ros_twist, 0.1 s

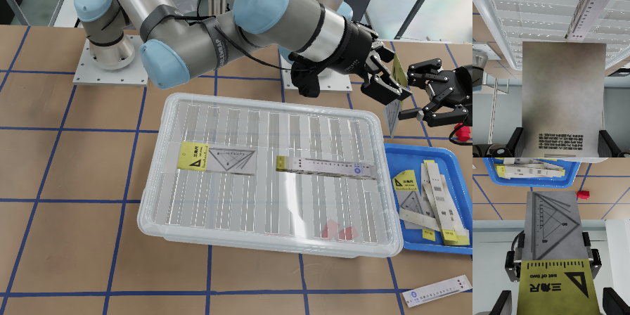R 480 332 443, 0 91 -43, -100 0 0, 87. L 480 357 381, 2 -94 -34, 100 2 1, 73. Camera 870 7 830, -49 6 -87, 2 100 6

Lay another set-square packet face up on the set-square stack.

right_twist: {linear: {x: 0.000, y: 0.000, z: 0.000}, angular: {x: 0.01, y: -0.03, z: 0.01}}
right_gripper: {position: 0.062}
left_twist: {linear: {x: 0.000, y: 0.000, z: 0.000}, angular: {x: 0.00, y: 0.00, z: 0.00}}
left_gripper: {position: 0.062}
